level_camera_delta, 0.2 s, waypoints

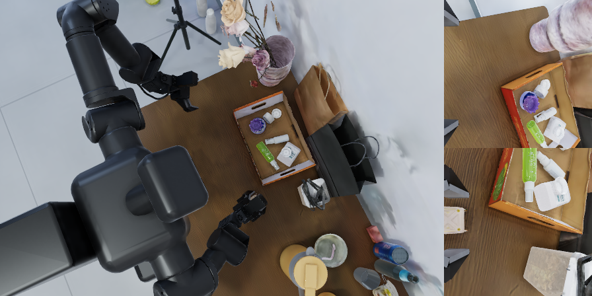R 113 1423 16, 50 78 38, 60 0 -80, 65. L -115 1332 422, 65 76 1, 1 1 -100, 106. Camera 1488, -2 99 16, 100 2 0

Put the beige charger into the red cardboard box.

R497505500499499501499 L496501503500500501501
